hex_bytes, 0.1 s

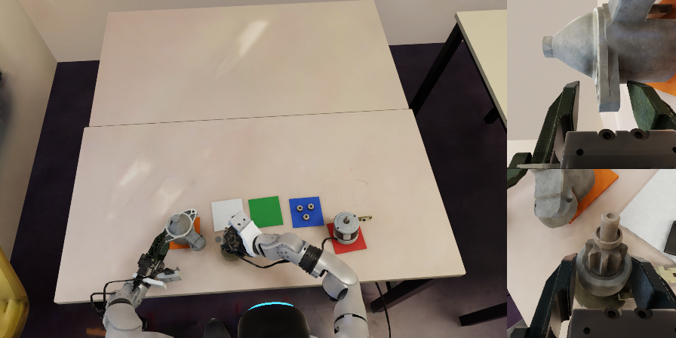R -72 1034 337, -70 65 30, 59 30 75, 43. L -246 1018 340, 35 0 94, 1 100 -1, 42. Camera 1085, 0 88 48, 100 0 0

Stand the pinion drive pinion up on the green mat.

7ED7B17E379A8787DEB248187F47807AD7D37857B6
